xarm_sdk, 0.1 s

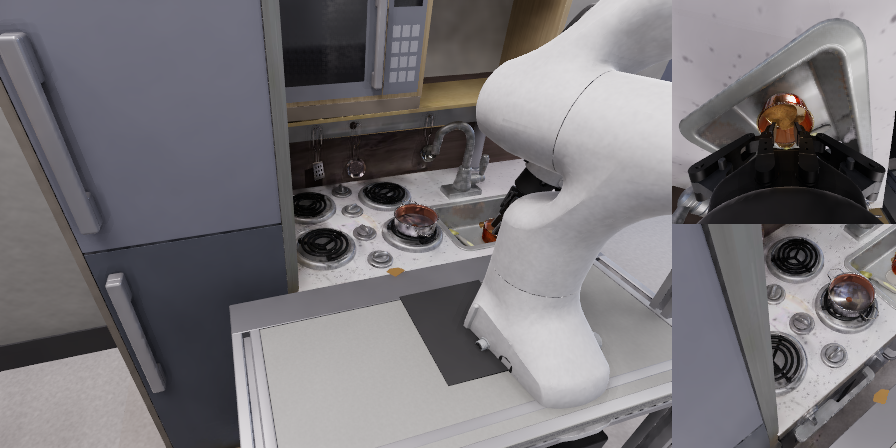R 340 -235 44, 18 33 -93, -86 50 1, 29. Camera -308 359 588, 79 -22 -57, -27 -96 0
arm.set_servo_cartesian([340.1, -235.0, 43.7, 179.2, 21.8, -120.5])
arm.set_gripper_position(288)

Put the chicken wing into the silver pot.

arm.set_servo_cartesian([338.0, -231.4, 37.5, 179.0, 21.8, -120.3])
arm.set_gripper_position(285)
